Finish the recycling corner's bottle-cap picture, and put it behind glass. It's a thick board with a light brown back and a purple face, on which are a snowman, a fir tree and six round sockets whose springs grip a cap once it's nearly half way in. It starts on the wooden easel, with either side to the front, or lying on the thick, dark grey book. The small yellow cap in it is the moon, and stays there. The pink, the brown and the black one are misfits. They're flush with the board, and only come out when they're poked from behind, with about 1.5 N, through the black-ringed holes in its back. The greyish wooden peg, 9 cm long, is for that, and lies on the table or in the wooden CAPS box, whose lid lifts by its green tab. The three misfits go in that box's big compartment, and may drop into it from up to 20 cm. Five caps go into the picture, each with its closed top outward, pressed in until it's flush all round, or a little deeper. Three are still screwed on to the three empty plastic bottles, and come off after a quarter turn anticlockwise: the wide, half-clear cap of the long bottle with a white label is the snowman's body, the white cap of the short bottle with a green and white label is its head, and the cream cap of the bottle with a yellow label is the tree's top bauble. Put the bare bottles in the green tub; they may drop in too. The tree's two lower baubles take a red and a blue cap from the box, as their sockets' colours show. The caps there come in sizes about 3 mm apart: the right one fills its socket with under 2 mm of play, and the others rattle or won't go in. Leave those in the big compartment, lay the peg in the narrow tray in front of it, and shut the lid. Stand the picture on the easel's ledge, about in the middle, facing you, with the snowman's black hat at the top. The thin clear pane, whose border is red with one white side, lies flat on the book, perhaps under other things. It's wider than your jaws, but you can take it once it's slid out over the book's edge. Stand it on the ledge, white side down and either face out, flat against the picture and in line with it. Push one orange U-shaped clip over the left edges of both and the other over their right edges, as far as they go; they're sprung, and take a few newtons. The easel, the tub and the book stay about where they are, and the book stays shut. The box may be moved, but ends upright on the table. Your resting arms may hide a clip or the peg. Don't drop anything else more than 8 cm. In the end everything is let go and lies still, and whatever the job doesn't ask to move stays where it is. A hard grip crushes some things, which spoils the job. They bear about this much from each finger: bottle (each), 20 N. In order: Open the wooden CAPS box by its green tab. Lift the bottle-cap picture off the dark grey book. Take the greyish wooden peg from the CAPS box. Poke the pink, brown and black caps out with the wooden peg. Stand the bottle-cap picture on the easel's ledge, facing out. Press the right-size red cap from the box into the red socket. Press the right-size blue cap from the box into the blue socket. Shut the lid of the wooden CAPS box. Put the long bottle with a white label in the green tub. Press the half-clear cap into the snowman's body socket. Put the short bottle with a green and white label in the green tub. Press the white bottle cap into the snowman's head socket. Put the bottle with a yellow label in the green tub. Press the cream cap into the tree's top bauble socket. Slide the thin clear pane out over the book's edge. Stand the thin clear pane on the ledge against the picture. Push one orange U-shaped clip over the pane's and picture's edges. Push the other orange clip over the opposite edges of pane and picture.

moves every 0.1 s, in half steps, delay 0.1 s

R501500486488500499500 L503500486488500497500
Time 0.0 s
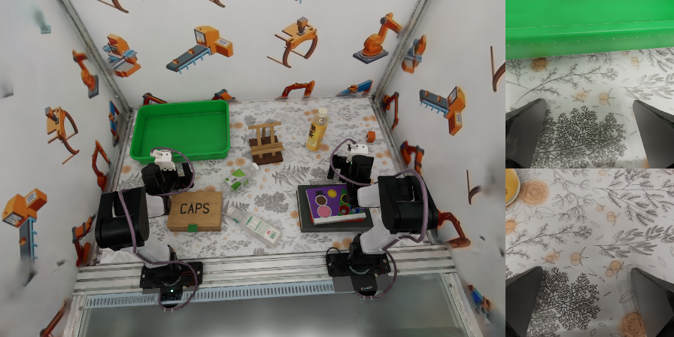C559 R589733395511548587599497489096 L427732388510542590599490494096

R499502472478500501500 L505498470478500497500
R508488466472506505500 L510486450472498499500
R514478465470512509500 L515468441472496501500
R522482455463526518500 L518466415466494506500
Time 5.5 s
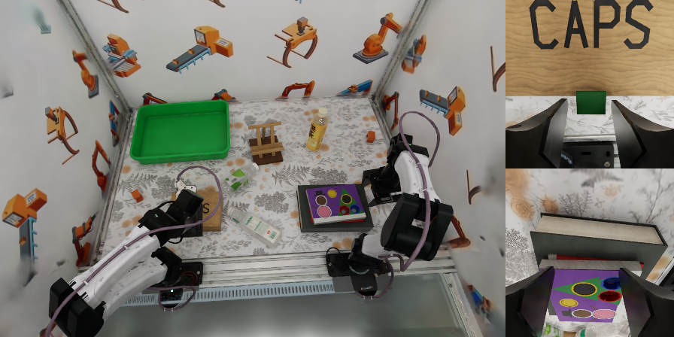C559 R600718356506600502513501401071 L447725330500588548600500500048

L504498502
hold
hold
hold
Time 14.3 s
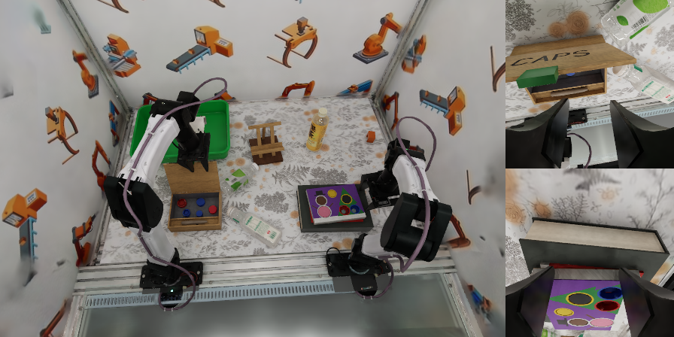C559 R599723354506600502514501401071 L458693368517598509599483495045

R500504506 L669480478519514425500
R500502506 L673490482520512421500
L673494484518510417500
L663496487514510419500
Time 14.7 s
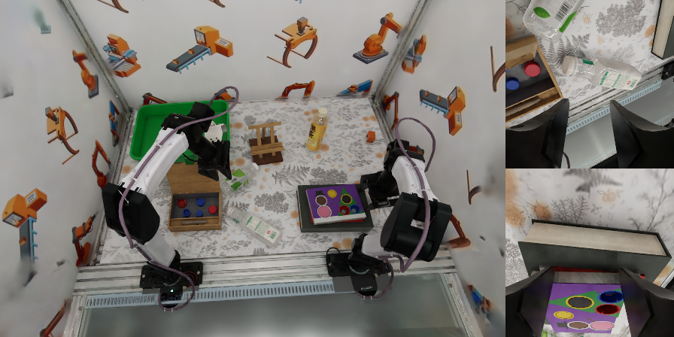C559 R599723354506600502514501401071 L478695361545589508589456486045

L655494491512510420500
L651496489508514418500
L647498481504518418500
L633504474498522422500
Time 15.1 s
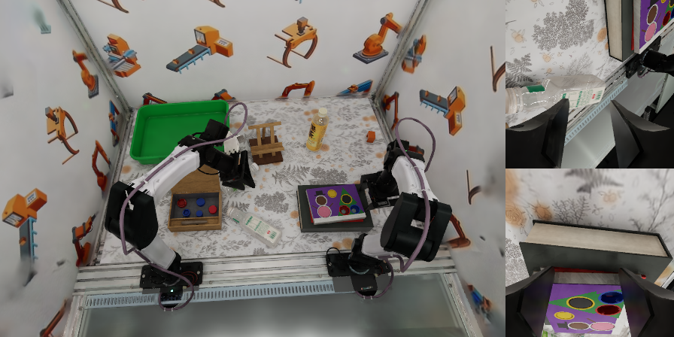C559 R600724355506600503514502401071 L497703357570571503570431484045

L621514472491526428500
L599522471487526439500
L579522470486526447500
L561506471490524450500
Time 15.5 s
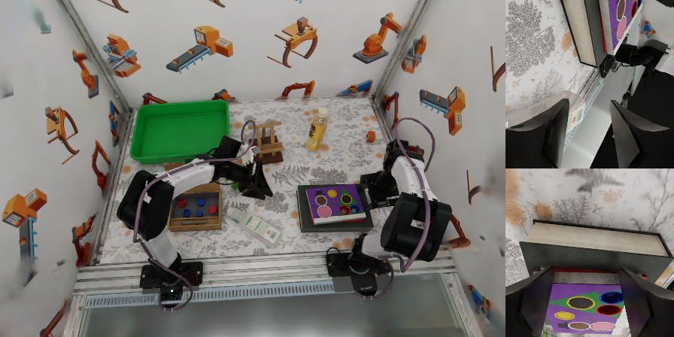C559 R599724355506600503514502401071 L512712353586550491548414485045

L549500472492524450500
L533496476494524452500
L521496477496524454500
L521502475494522460500
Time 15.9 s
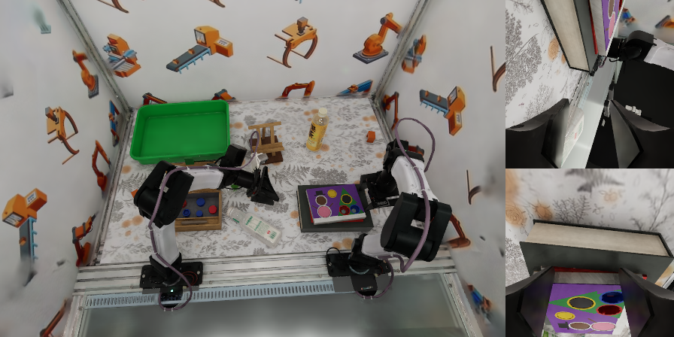C559 R599724355506600503513502401071 L518718351593532481531405489045

L525510473489520467500
L536514464489516479500
L544512454488514489500
L536496456492512492500
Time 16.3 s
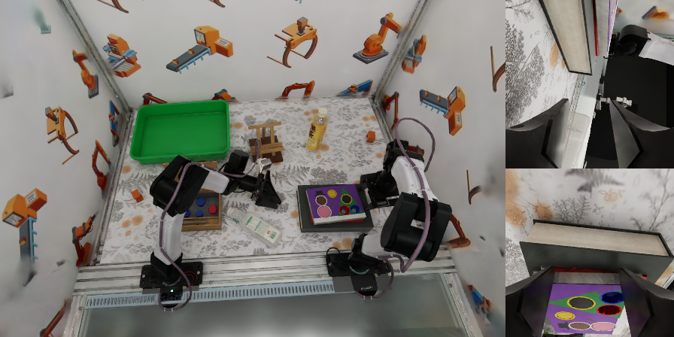C559 R599724355506600503513502401071 L522724350594522474521402494045

L521488469496508492500
L509486484500504492500
L505488486500502494500
L503492486500504494500
